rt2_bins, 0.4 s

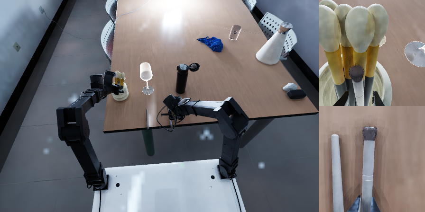R 337 -99 21, 42 -1 -91, -3 -100 -1, 9. L 514 237 122, 72 -36 -59, -43 -90 3, 24. Camera -179 22 881, 57 -3 -82, -8 -100 -2

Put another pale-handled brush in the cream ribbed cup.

0 130 145 155 147 112 158 255 103 132 143 104 137 120 181
